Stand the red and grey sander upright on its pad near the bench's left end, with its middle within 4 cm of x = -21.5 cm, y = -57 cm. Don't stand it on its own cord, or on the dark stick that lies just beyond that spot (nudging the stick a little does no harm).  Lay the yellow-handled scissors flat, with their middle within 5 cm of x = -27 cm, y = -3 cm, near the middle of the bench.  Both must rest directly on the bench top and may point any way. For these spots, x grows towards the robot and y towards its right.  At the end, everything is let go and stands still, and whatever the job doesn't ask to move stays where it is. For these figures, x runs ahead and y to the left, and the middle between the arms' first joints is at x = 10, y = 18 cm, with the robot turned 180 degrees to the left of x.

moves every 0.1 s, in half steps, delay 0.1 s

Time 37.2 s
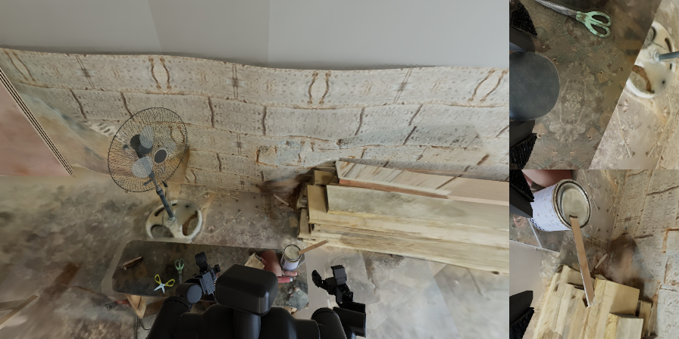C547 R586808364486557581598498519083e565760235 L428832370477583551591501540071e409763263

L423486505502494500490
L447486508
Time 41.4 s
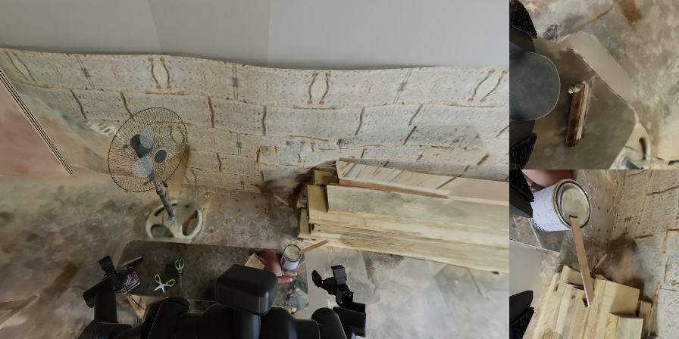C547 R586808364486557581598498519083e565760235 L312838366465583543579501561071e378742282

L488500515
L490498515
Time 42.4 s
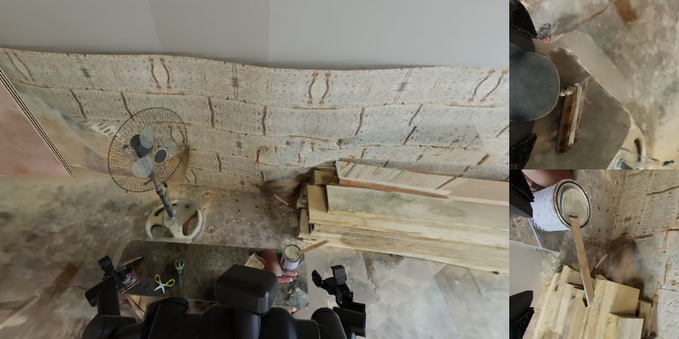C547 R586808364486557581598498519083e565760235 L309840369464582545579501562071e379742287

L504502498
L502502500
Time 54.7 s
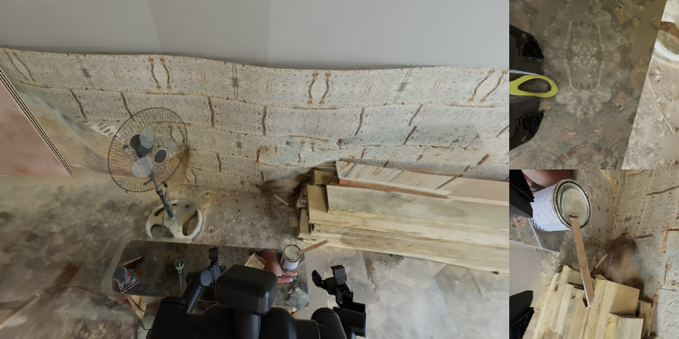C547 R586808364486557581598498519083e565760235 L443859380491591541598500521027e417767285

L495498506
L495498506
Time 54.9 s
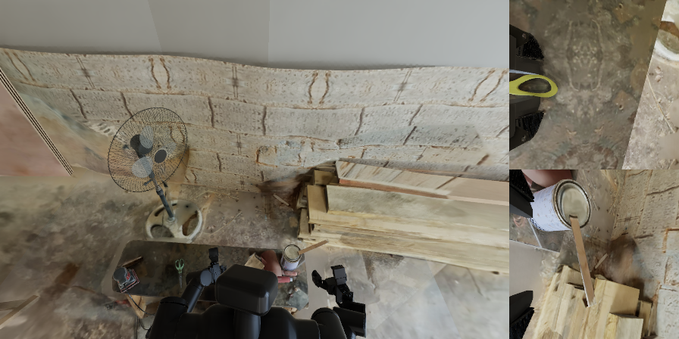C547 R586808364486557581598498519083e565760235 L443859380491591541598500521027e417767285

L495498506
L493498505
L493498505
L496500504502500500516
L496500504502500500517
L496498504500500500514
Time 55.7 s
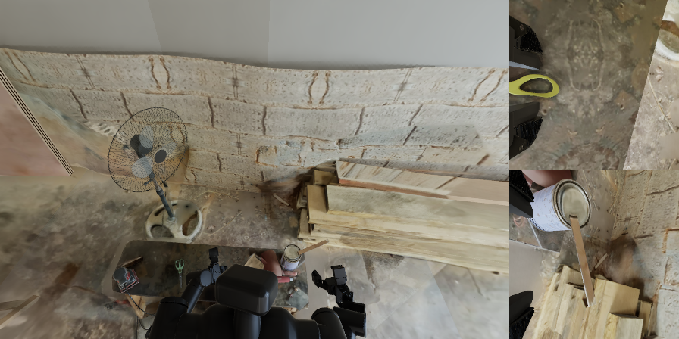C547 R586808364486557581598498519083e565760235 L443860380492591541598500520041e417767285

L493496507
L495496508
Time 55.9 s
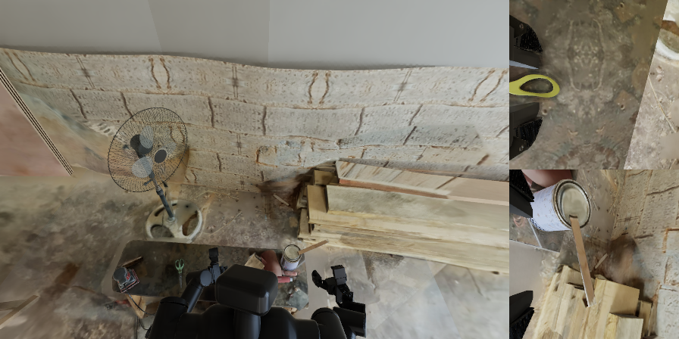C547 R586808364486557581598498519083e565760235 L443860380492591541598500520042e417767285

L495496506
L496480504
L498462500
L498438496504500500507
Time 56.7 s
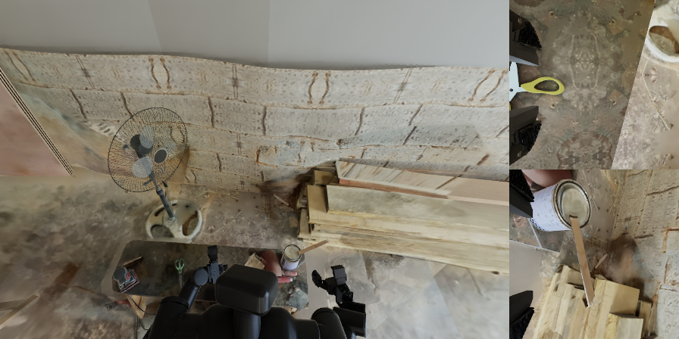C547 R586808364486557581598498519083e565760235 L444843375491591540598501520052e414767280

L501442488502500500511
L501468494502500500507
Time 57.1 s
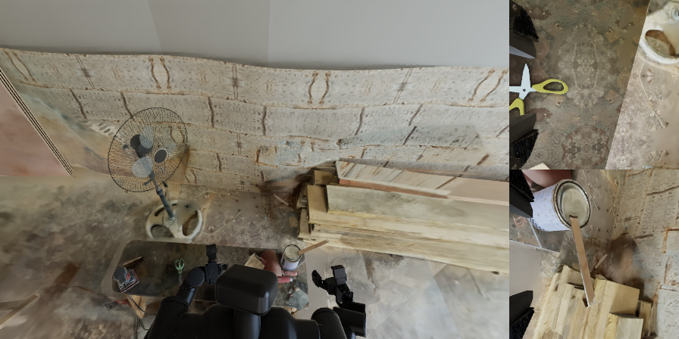C547 R586808364486557581598498519083e565760235 L444835373491591541598501520065e413767277

L500496504
L499496506
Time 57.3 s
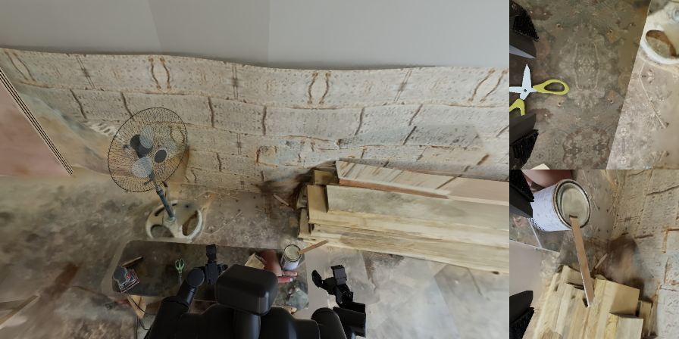C547 R586808364486557581598498519083e565760235 L444835372491591541598501520066e413767277

L499496506
L499496506
L499496506
L499494506
L500496504
L500496504
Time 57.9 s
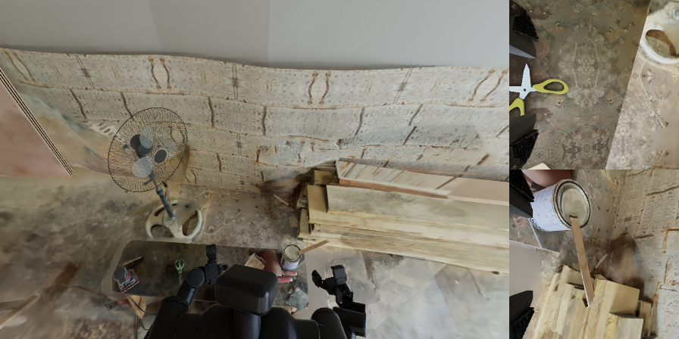C547 R586808364486557581598498519083e565760235 L444835373491591541598500521066e413767277

L500496502
L500498502
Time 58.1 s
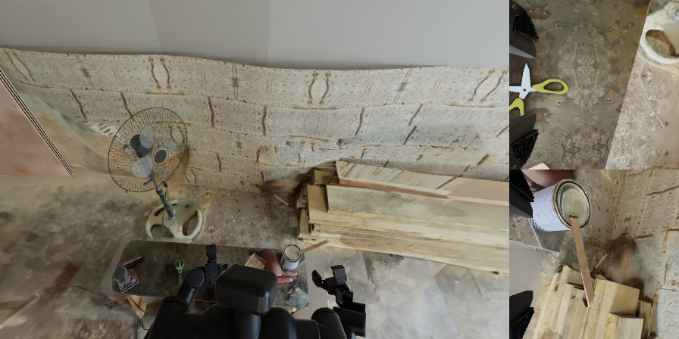C547 R586808364486557581598498519083e565760235 L444834373491591541598500521066e413767277

hold
hold
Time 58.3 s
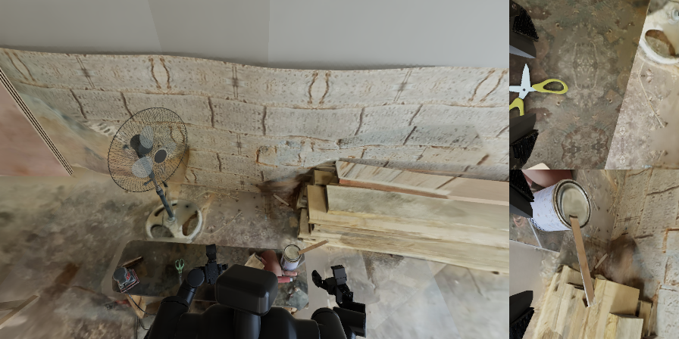C547 R586808364486557581598498519083e565760235 L444834373491591541598500521066e413767277

hold
hold
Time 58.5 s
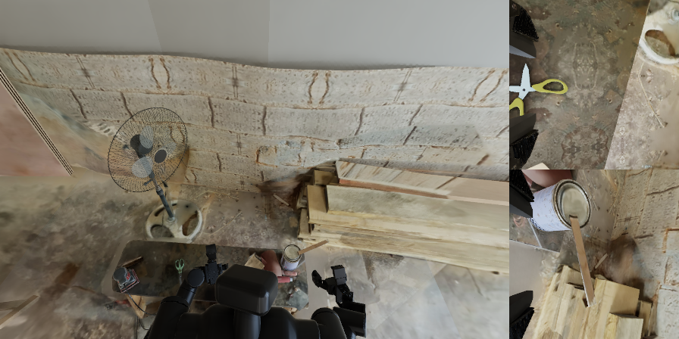C547 R586808364486557581598498519083e565760235 L444834373491591541598500521066e413767277

hold
hold
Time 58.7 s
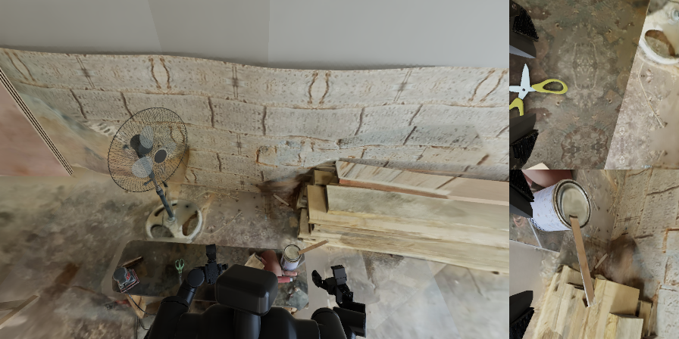C547 R586808364486557581598498519083e565760235 L444834373491591541598500521066e413767277

hold
hold
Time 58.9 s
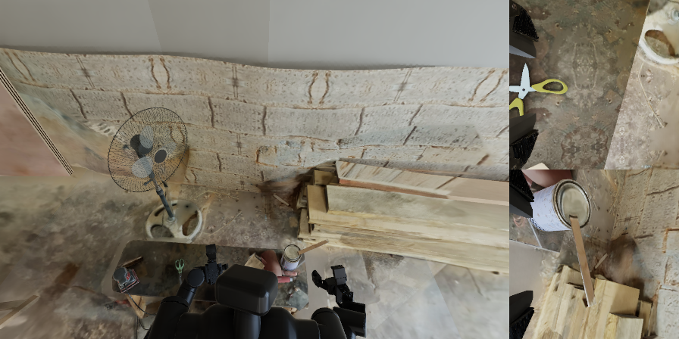C547 R586808364486557581598498519083e565760235 L444834373491591541598500521066e413767277

done
